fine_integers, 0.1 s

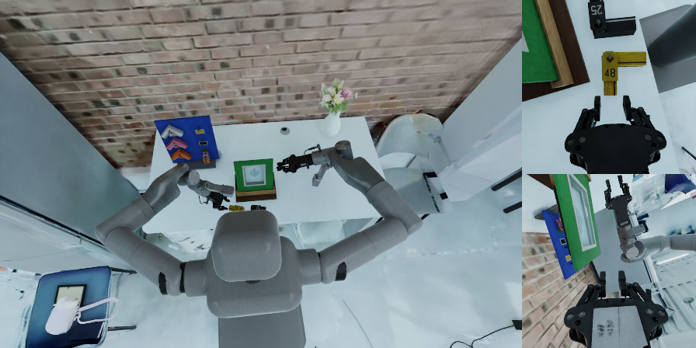R 419 -136 270, 4 93 -37, -92 17 35, 18. L 360 116 57, -12 -49 -86, -97 25 -1, 33. Camera -121 -28 1220, 47 -2 -88, -7 -100 -1
41949,-13644,27039,-11811,18171,12063,1832,36040,11626,5711,16388,-21270,4548,3277

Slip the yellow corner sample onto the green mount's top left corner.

41936,-13648,27008,-11811,18171,12063,1908,36099,11282,5255,16389,-21267,4583,3350
